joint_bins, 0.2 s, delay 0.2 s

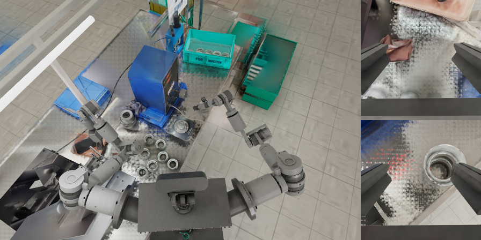R joints 146 -82 -101 -72 20 93 11, 634 -165 103, 46 17 -87, 34 -94 0, 73. L joints 25 107 -132 -103 63 139 -45, 388 476 138, -3 -1 -100, 100 -1 -2, 74. Camera -142 -1 1390, 46 -1 -89, -6 -100 -2

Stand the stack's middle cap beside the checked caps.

125 128 127 126 128 127 129 255 128 128 128 128 128 128 128 255
